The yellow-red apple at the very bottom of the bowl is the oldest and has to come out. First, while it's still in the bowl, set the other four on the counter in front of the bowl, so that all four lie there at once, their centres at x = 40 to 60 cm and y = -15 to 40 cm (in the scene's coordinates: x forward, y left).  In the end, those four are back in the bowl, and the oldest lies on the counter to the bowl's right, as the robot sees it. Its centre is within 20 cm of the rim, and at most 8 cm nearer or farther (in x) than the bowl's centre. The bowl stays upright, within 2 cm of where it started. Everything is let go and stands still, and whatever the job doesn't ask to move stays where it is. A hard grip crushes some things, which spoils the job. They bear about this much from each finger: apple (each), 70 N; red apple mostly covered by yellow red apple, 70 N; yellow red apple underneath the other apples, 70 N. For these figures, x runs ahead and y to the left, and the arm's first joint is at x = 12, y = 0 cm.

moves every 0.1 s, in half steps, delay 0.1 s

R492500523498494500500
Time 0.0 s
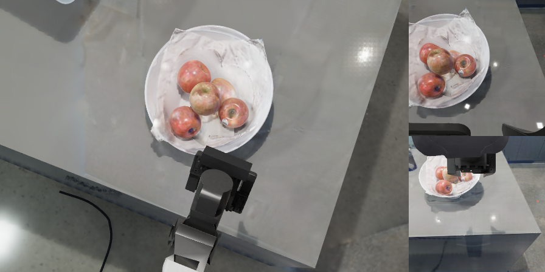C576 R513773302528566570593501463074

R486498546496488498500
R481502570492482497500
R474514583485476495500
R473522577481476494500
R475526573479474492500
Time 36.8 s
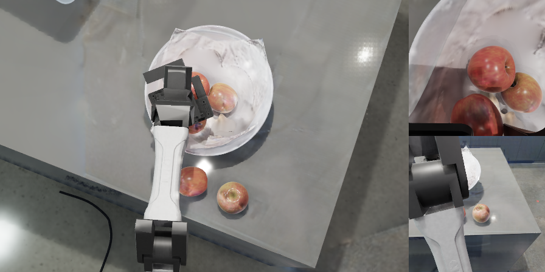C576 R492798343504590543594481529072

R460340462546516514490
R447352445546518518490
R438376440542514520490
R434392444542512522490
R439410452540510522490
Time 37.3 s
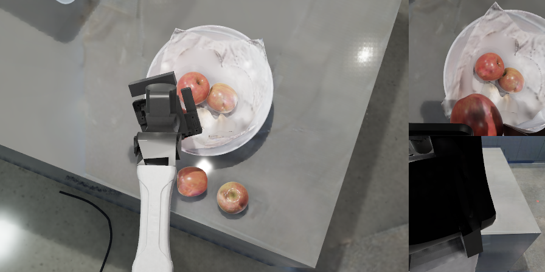C576 R483778330502581558597485519072

R441446455534508523490
R444472457528508523490
R444490461527506526490
R453508472525508526490
R458516486525510526490
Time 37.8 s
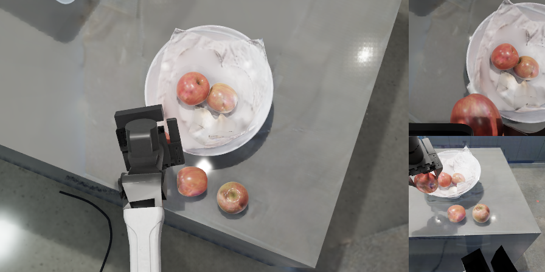C576 R474783317497579561599494513072

R464522497527510526490
R471496513526508520490
R474498519528508519490
R476500524530508519490
R476520520528508521490
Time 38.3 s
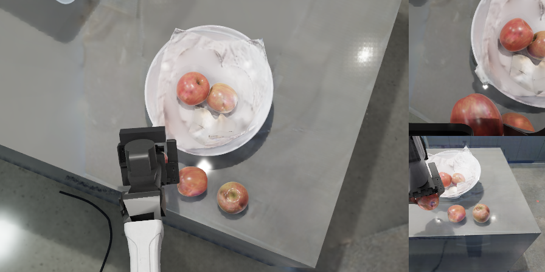C576 R471796312495578562600502506072

R475534516516508521490
R476532522510508519490
R479508532512506517490
R481512534507504513490
R482516526501504510490
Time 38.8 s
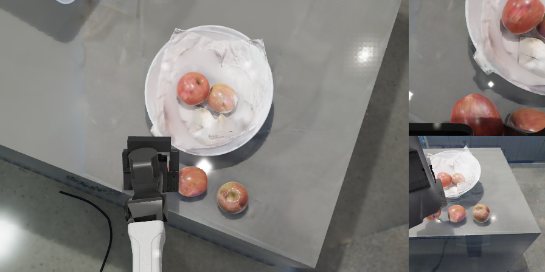C576 R470808311494580560600508500072

R486510521501502508490
R486508519501502506490
R488500519503500506490
R488496521505500506490
R488494523505500506490
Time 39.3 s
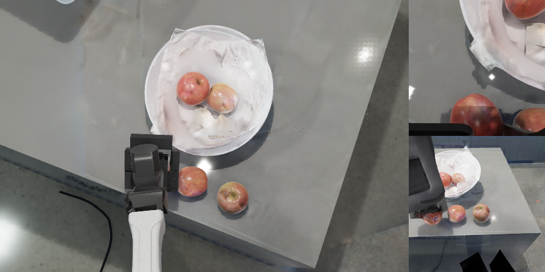C576 R470816310494585553600508498072

R486490523505500506490
R486488523507498505490
R486486525507498505490
R488492523504498504490
R488492521
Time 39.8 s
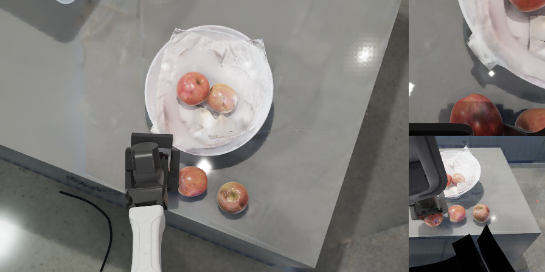C576 R470817311494586551600508498071

R488492517504498504490
R489492515504498504490
R487492515504498504490
R487492515505498506490
R487492513505498506490
R489492513504498504490
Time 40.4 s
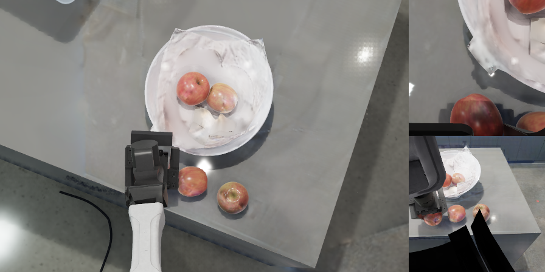C576 R469817312494586551600508498071

R491492511
R491492509
R493492507
R496492504
R498492504
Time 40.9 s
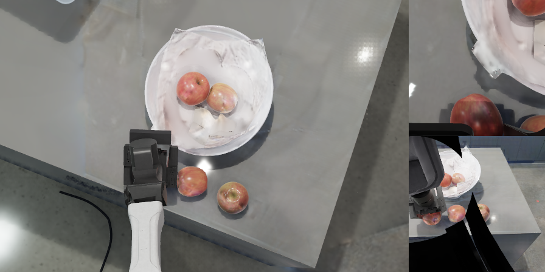C576 R468817313493585552600509499071

R500492504
R502494504
R502494504
R502494504
R502494504
R502494504
R502494504
R502494504
R502494502
R502496502
R502496500
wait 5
R500498500500500500514
hold
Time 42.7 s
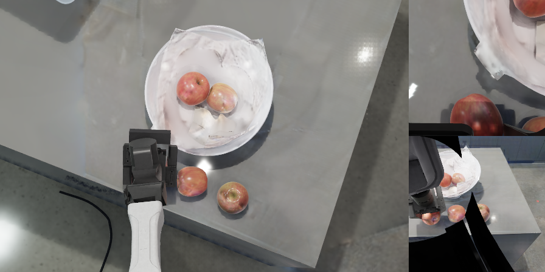C576 R468817313492585552599510499071

hold
hold
R502504496
R503512490
R504488484494504501500
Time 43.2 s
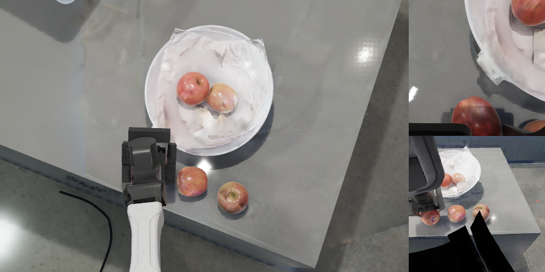C576 R468815315492583555599510499073

R506462477494506503500
R515426485497520506500
R522396496501532512500
R533402513501542514500
R544422520497548514500
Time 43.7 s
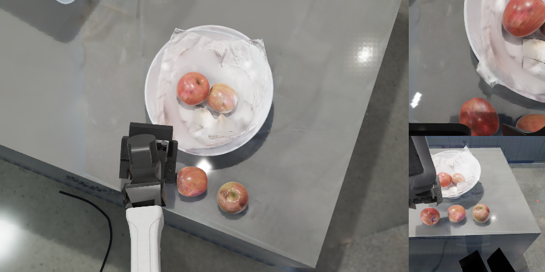C576 R469801316493581558599515492073

R549458527492552517500
R547482534490552517500
R547508546488552517500
R547520552488552519500
R548526560492550519500
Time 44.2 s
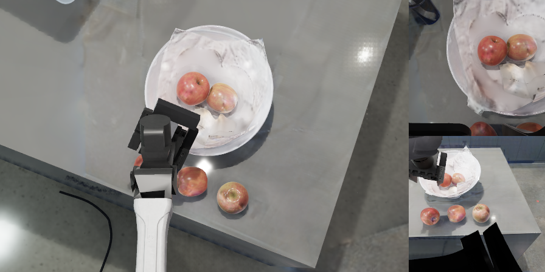C576 R478786328504576565589527463073

R548526566496550518500
R537528547495538513500
R535536551495536513500
R535542555497532510500
R538544563499532510500
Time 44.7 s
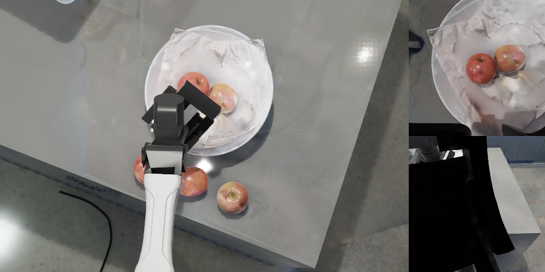C576 R484787338511576564576535446073

R532542545497526508500
R528542538497520506500
R521540534496516504500
R522540536498514502500
R521544532496512502500
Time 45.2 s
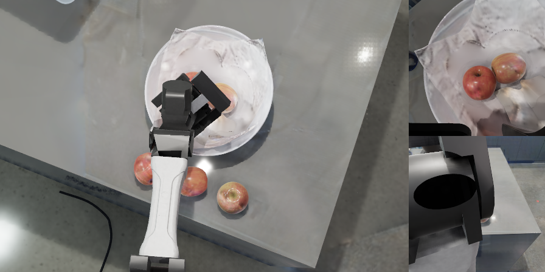C576 R489790347516575564567539437073

R521544526496510502500
R518542520494508503500
R518540518496506500500
R516542519496506500500
R514544517494506501500
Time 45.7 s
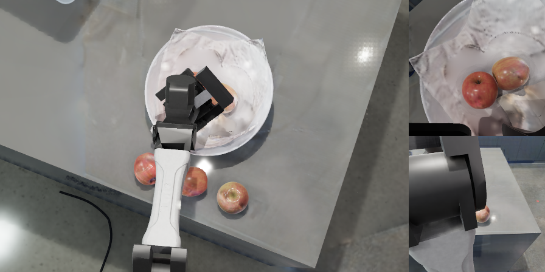C576 R490793351517575564565540436073

R513544515494506501500
R513540511494504501500
R513536507494504501500
R513532505494504499500
R511532505494504499500
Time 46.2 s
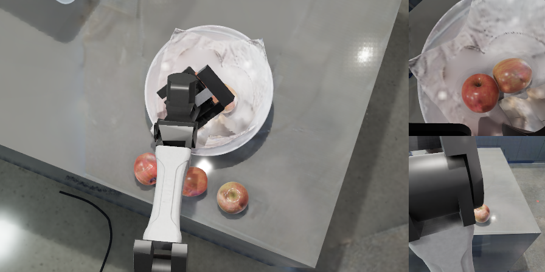C576 R491794352517575564565540435073

R510534503494504501500
R510534503494504501500
R508530503494504501500
R506522499
R502510500
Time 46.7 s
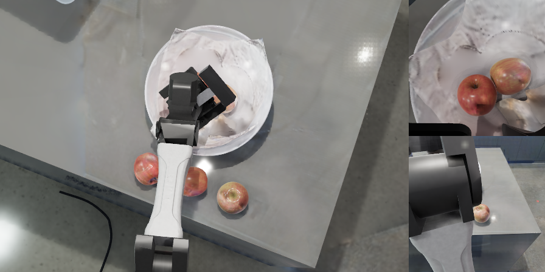C576 R492798353518576562564539434073

hold
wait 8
R503514514
R507528527
R507530529
R509538531
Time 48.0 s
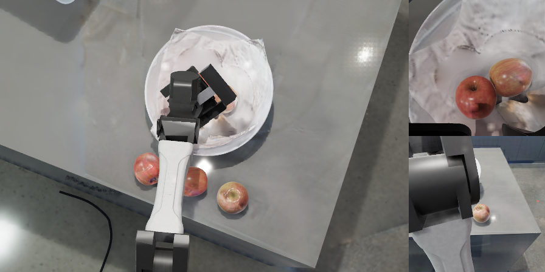C576 R492801355519576562563539433073

R508534525
R511526527
R508516523
R506514522
R506514520
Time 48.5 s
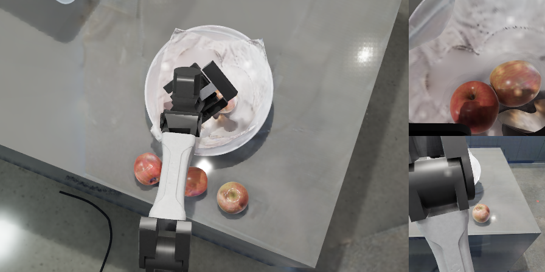C576 R494806358519577561563538432073

R506516520
R506518518
R506520516
R506518516
R503514512
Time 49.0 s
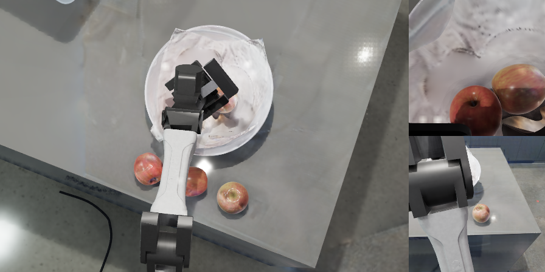C576 R494808361519577561563538432073

R503510510
R503508508
R503506506
R503508506
R501508506
R500508504
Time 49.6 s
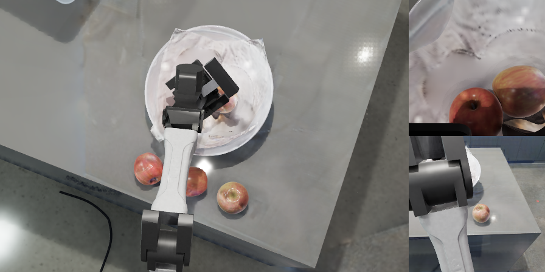C576 R495808362519576562562539432073

R500506502
R498506500
R500506500
R498504500
R500504500
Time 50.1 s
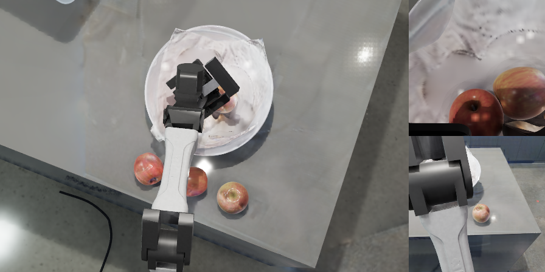C576 R495808362519576562563539433074

R498504500
R500504500
R500504500
R500504500
R498504498
hold
R498504498498500500480
R498504498498500500480
R500504498498500500482
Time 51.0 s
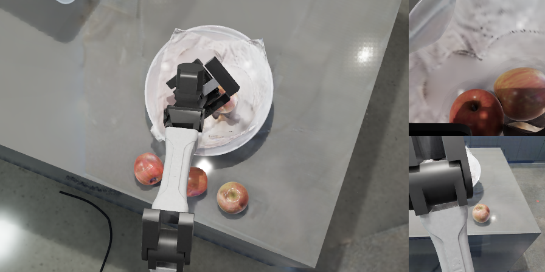C576 R495808362518576562563539433072

R500504498498500500483
R500504498498500500483
R500504498
R500504498
R500504498
R500504498
R500504498
R500504498
R500504498
R500504498
R500504498
R500504498
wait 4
R498470498500498498490
R498438496
R491392493507490493490
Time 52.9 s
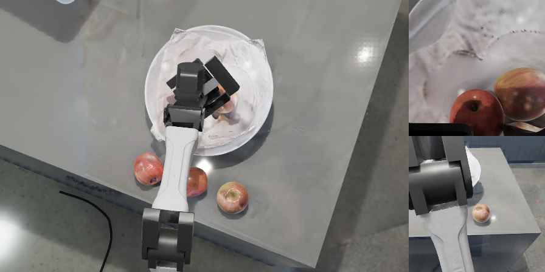C576 R495808362518577561563538433072

R485348489515484489490
R487354495521486488490
R477320490531480485490
R475336492531484489490
R478348496531488491490
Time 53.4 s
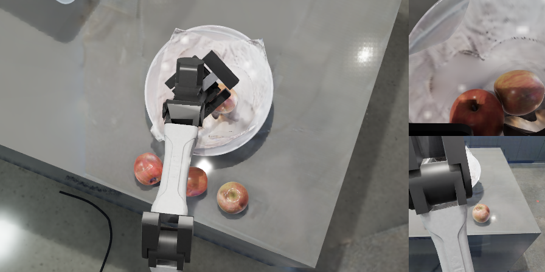C576 R494801359517579559570532436072

R467320493537482488490
R474338496535486491490
R480350498533488493490
R456332484537478490490
R460344486535482491490
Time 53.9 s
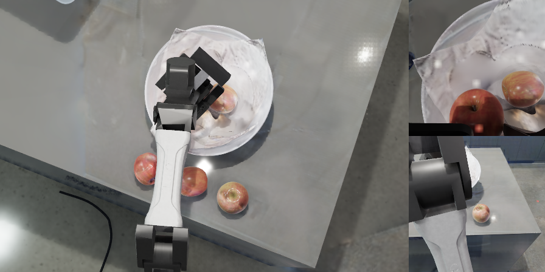C576 R490793358516576563576532443072

R467356487533486493490
R449346473535478491490
R436364460533470489490
R421370447533464487490
R417374452535464489490
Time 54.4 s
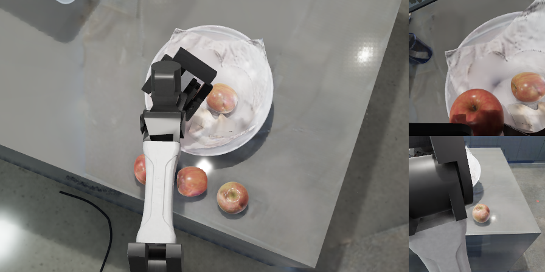C576 R481783352510573568585529456072

R416384458537462490490
R420400461537462490490
R428412463535464491490
R430428464535464491490
R429438469535464493490
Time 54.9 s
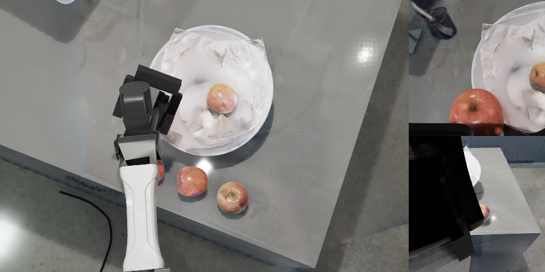C576 R465782343498571571594525478072

R431444468536464495490
R435454476538466494490
R440460482538468496490
R445468487540470496490
R458450500538476500490
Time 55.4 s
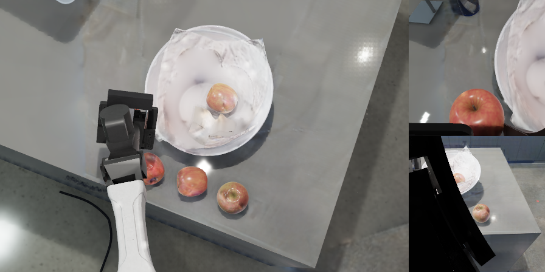C576 R455793334488571569598520496072

R465454507540480500490
R467458513540480502490
R467474511540480502490
R469460513536482503490
R472460519537484505490
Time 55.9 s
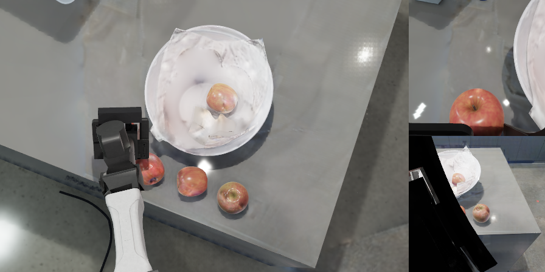C576 R450806330483571568598515509072

R472460527537486505490
R477464528535488505490
R478472524526490504490
R478474526520492504490
R480476524518494504490
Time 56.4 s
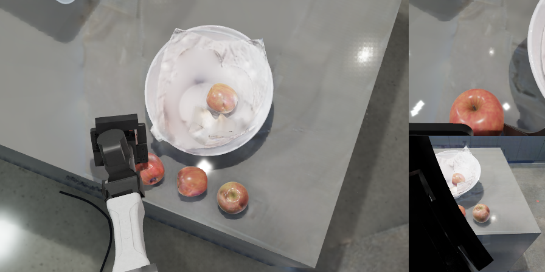C576 R449812329480569570598514515072

R482466522518496504490
R482464520516496504490
R483470516513496505490
R485476513510496503490
R485480511508496503490
